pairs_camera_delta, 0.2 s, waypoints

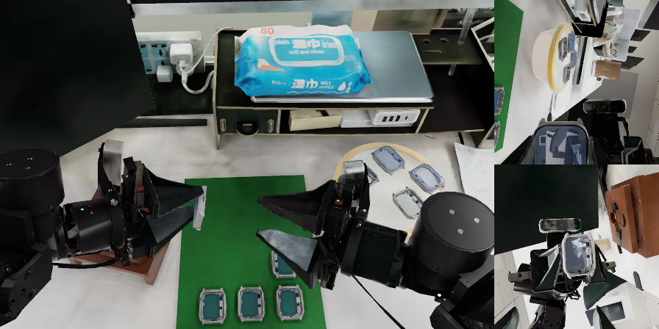R 22 63 474, -92 -24 32, 2 77 64, 48. L -67 49 516, 87 -16 47, 24 -70 -67, 36. Camera 604, 0 -60 -80

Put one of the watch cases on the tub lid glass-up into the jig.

R: position x=+0 y=+0 z=+0 rotation rx=+0.0 ry=+0.0 rz=+0.0 grip=-1 | L: position x=-24 y=+5 z=+17 rotation rx=+1.3 ry=-4.2 rz=+6.8 grip=-11
